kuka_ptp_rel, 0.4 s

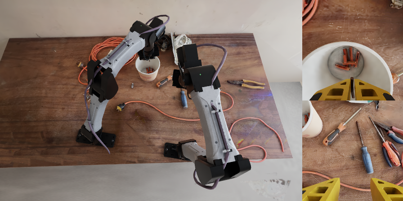R joints 20 74 82 -73 9 18, 276 -156 253, 45 -1 -89, 1 -100 1, 33. L joints -28 130 129 -75 -8 -43, 448 21 148, 28 1 -96, 27 -96 6, 3. Camera -46 -70 826, 35 5 -94, 16 -99 0

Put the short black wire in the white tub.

R: GRIP(34.2)
L: PTP_REL {A1 -0.03, A2 -0.70, A3 -8.26, A4 7.24, A5 0.04, A6 -0.13}
L: GRIP(0.0)
